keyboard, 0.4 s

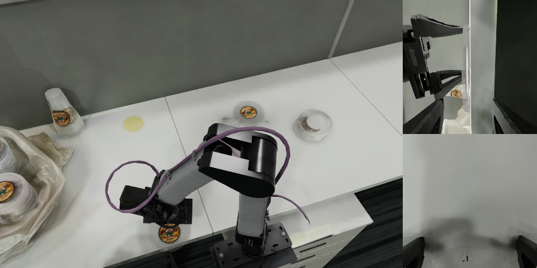R -91 841 385, 1 93 37, 100 0 -2, 80. L -87 852 255, -6 0 100, 0 100 0, 41. Camera 855, 0 78 63, 100 0 0

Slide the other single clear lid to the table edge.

R> d1 r2 s16 e2 L> x1
